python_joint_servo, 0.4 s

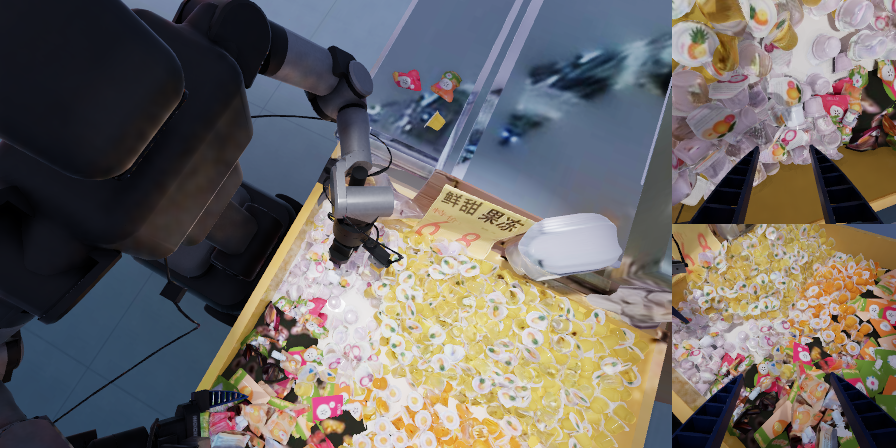R joints 31 -46 -39 -126 86 -66 46, 296 -346 364, 62 45 -65, 58 -81 -1, 86. L joints -36 37 -49 -103 -128 -79 -144, 303 60 158, 1 -27 -96, -3 -96 27, 50. Camera 369 -104 1081, -13 25 -96, 89 46 0
right.servo_j([0.532, -0.808, -0.680, -2.207, 1.496, -1.154, 0.807])
right.gripper.move(0.086)
left.servo_j([-0.633, 0.642, -0.852, -1.793, -2.233, -1.379, -2.519])
left.gripper.move(0.050)

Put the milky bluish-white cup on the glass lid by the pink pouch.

left.servo_j([-0.693, 0.464, -0.927, -1.575, -2.292, -1.392, -2.573])
